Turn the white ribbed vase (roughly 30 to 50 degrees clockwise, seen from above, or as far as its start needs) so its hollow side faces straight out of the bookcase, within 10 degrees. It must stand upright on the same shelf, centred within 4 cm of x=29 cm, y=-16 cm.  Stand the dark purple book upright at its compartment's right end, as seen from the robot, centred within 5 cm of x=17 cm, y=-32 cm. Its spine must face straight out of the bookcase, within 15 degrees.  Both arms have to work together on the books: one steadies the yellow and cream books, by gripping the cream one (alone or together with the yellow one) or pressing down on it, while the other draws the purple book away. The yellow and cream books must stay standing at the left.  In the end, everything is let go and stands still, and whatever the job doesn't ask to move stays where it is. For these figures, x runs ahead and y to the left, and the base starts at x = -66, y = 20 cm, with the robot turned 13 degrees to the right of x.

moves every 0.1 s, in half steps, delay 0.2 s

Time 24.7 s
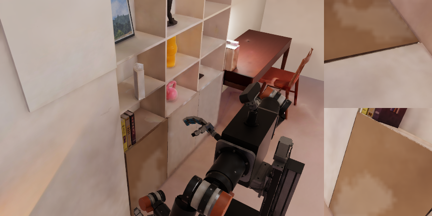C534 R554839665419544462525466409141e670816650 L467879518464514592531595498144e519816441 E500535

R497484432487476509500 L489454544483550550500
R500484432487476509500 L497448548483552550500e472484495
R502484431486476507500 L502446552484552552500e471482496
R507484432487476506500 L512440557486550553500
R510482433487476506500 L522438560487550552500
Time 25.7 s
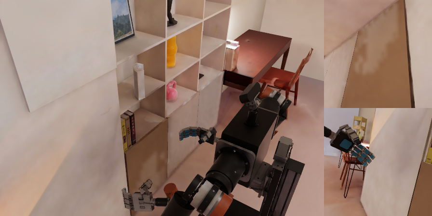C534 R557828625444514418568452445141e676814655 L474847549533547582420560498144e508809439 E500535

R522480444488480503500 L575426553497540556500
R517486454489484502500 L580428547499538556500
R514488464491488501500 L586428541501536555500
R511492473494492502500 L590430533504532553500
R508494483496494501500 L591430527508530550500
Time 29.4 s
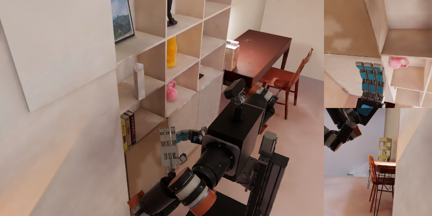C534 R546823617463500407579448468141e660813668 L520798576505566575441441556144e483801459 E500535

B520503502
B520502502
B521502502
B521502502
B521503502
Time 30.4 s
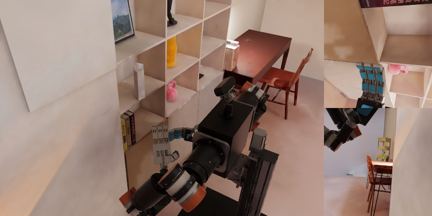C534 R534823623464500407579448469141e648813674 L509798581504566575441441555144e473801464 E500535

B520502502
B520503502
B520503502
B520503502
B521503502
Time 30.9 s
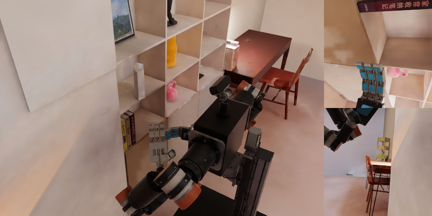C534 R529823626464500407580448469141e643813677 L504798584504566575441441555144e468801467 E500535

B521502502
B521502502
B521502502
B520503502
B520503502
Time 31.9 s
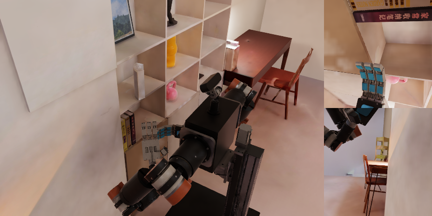C534 R517823632465500406580448470141e631813684 L492798590503566575440441555144e457801472 E500535

B521503502
B521503502
B521503502
B521503502
B520503502
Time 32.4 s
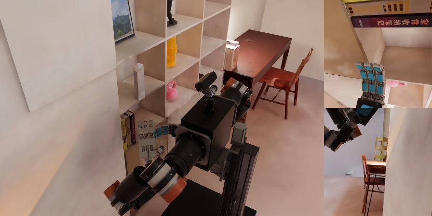C534 R512823634465500406580448470141e625813687 L487798592503566575440441554144e452801475 E500535

B520502502
B520502502
B520502502
B520503501
B520503501
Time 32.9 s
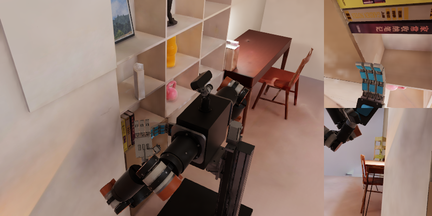C534 R506823637466500406580448470141e619813690 L481798595503566575440441554144e447801477 E500535

B521503502
B521503502
B521502502
B516502502
B510502501
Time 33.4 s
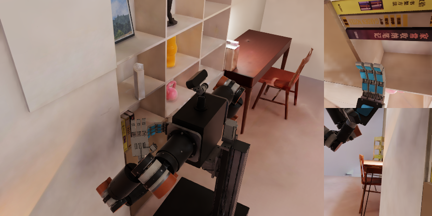C534 R500823640466500406580448471141e613813693 L476798598502566575440441554144e442801480 E500535

B506502501
hold
hold
hold
hold
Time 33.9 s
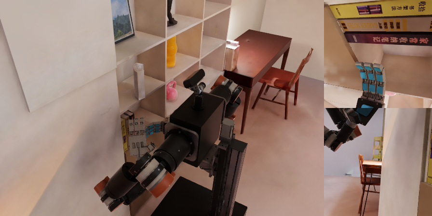C534 R497823641466500406580448471141e610813695 L473798599502566575440441554144e439801481 E500535

hold
R488500507 L498500508
R476500515 L495500515
R457498529 L494500528
R439498542500502500500 L491502539
R430496550 L489502542
R426496551501504502500 L485502544498500501500
R424496552 L482500539
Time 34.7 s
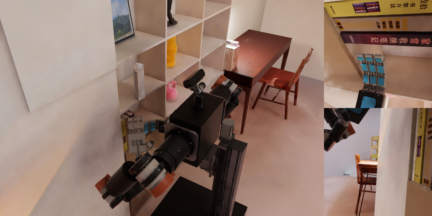C534 R486823649466500406580447471141e602812697 L471799606502566575440441554144e440801486 E500535

R426496551 L482498535
R430496550 L481500533
R433498551 L481500533
R435500550 L481500530
R436500549 L484500527
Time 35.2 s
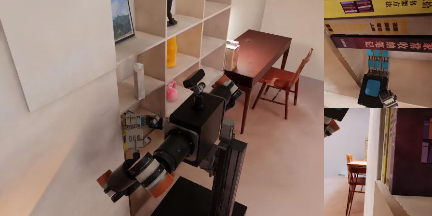C534 R464823665464500407580448469141e586807700 L466799617502567574440442555144e441799495 E500535

R442498543 L488498519
R446498543 L491498512
R461498529 L497500507
R475498516
R488498507
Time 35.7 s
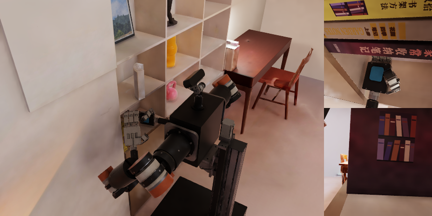C534 R451823676464500407580448469141e574802700 L463799621502567574440442555144e442798499 E500535

hold
hold
hold
R495500496 L500502500
R493500493 L500504500
R487500482 L500508500
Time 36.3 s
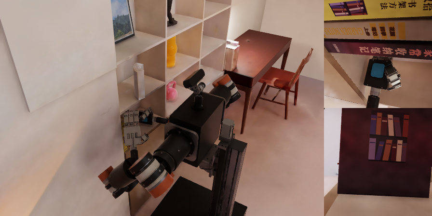C534 R448822677464500407580448469141e570801698 L463800622502567574440441554144e442798499 E500535

R481500477 L500512500
R478498472 L500514500
R477498470 L500514500
R478500472 L500514500
R479500473 L500514500
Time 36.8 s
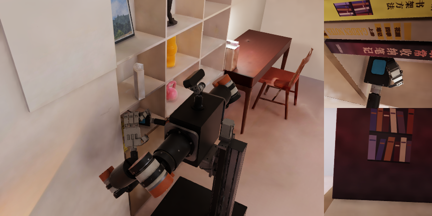C534 R443822672464500407580448469141e567801693 L462802622502567574440441554144e443798500 E500535

R485498479 L500510500
R490498487 L500506500
R495500496
hold
hold
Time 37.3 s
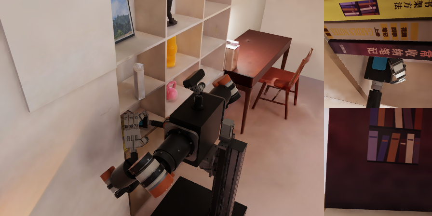C534 R439822666464500407580448469141e562800687 L462804622502567574440441554145e445799500 E500535

hold
R504500495 L500504500
R507500493 L500506500
R514500489
R518500484
R522500482
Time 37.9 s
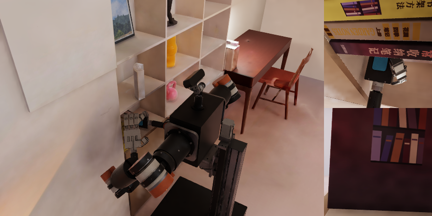C534 R440822665464501407580448469141e563801687 L462805622502567574440441554145e445799500 E500535

R523500481
R522500482
R521500480
R521500477
R522500479
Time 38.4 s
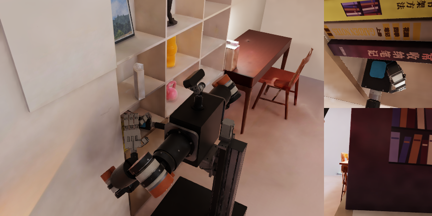C534 R446822659464501407580448469141e569804689 L462805622502567574440441554145e445799500 E500535

R522500479
R522500479
R522500479
R521500480
R514500484
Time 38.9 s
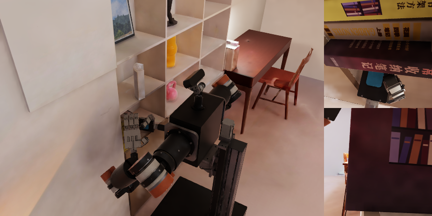C534 R452822653464501407580448469141e573807689 L462805621502567574440441554145e445799500 E500535

R510500489
R503500498
R497500507
R493500511
R489500516
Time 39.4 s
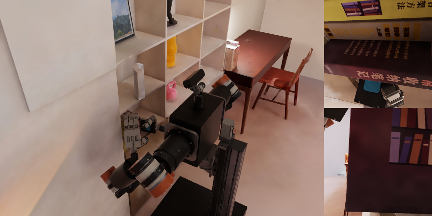C534 R455822651464500407580448469141e576808689 L462805621502567574440441554145e445799500 E500535

R500500523
R512498530
R523500537
R533500543
R543500532
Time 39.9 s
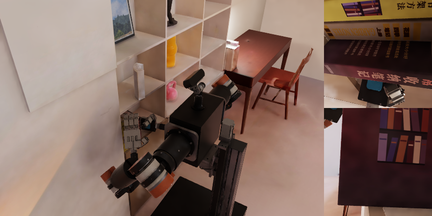C534 R455822657464500407580448469141e577808693 L462805621502567574440441554145e445799500 E500535

R550498521
R563494496
R575492477
R581490467497502499500
R584490460494502499500
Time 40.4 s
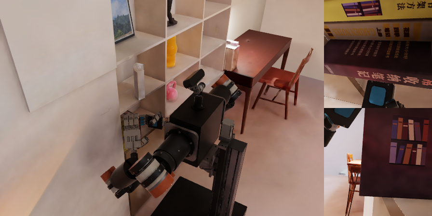C534 R470821660464501407580448469141e590809699 L462805621502567574440441554145e445799500 E500535

R582494458476506496500
R581496460463510493500
R573506462447512490500
R562510464432514488500
R548518468431512486500
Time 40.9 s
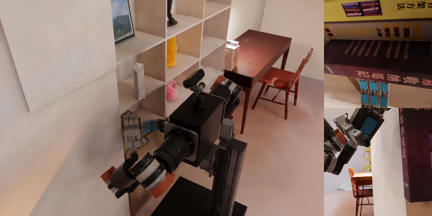C534 R492819650458482411576440477141e609814693 L462805621502567574440441554145e445799500 E500535

R535522473431512486500
R520526476431512487500
R511528479431510487500
R497526483431510487500
R488528484431510487500
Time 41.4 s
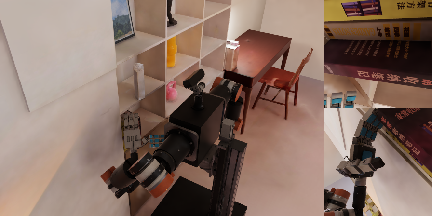C534 R502825642443434451566428520141e619818675 L462805621502567574440441554145e445799500 E500535

R476524484429508488500
R467524488429508488500
R455518488432508488500
R447512486432506488500
R438504484431506487500
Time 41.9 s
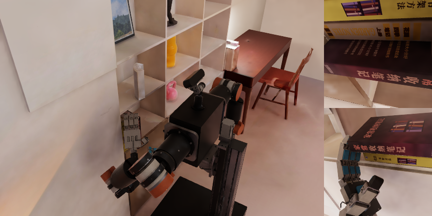C534 R496832639432427502561444556141e617819666 L462805622502567574440441554145e445799500 E500535

R430500482431504487500
R425490481434504489500
R424486484439504489500
R445486487456502494500e435492524
R463484493475500497500e453492527
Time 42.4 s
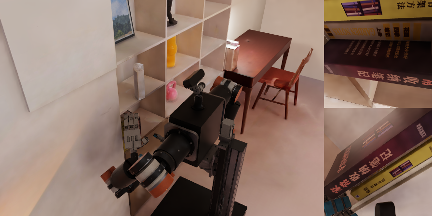C534 R477834633425454547559483579141e601819663 L462805622502567574440441554145e445799500 E500535

R481494495489500497500
R496498500
hold
hold
hold
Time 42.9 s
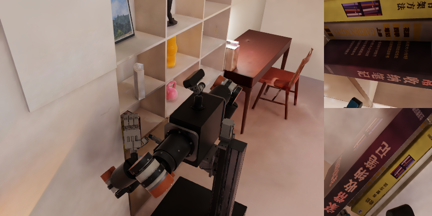C534 R471832631424466555560496580141e592818666 L462805621502567574440441554145e445799500 E500535

R496498500500500500460
R492496503500498500460
R487494501500498500488
R482492502501500502482
R476492508e470490523
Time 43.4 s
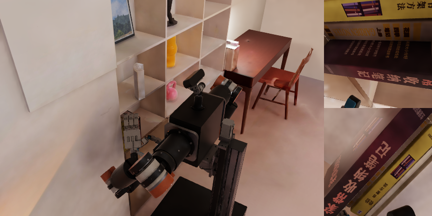C534 R469832632423466554559496581090e590818667 L462805621502567574440441554145e445799500 E500535

R472494512e463488532
R468494520
R464498525
R466498521
R470498516
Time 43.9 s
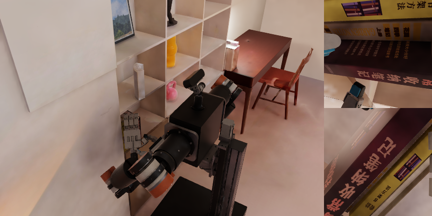C534 R462831635424465554559496581077e583815672 L462805621502567574440441554145e445799500 E500535

R480498510
R487498506e483490518
R494498501e487492517
hold
hold
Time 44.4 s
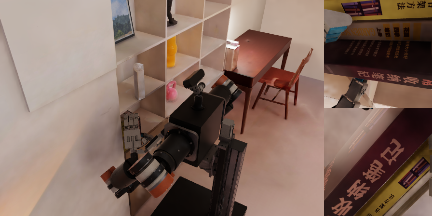C534 R456831638424465555559496580078e577813676 L462805621502567574440441554145e445799500 E500535

hold
hold
R500500500500500500460
R500500500500500500460
R500500500500500500486
R500500500500500500478
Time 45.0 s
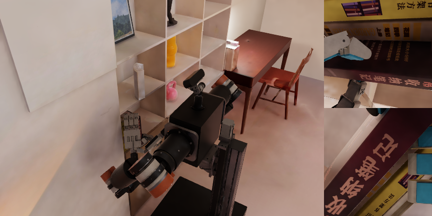C534 R456830638424465554559496580036e577812676 L462805621502567574440441554145e445799500 E500535

hold
hold
hold
hold
hold
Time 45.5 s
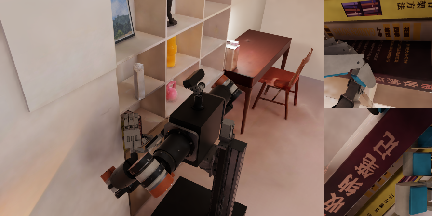C534 R456830638424465554559496580018e577812677 L462805621502567574440441554145e445799500 E500535

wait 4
R501498502
R501496502
R505494509
R511492517
R519496526
R524498535
R526498538e524498542
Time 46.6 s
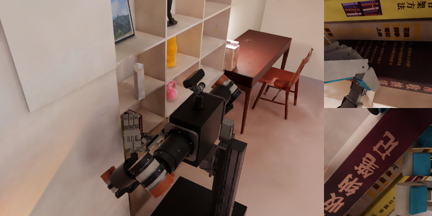C534 R458829641424465554559496581018e579813679 L462805621502567574440441554145e445799500 E500535

R527498540e525498541
R529496543
R531494547
R523496537
R514498527
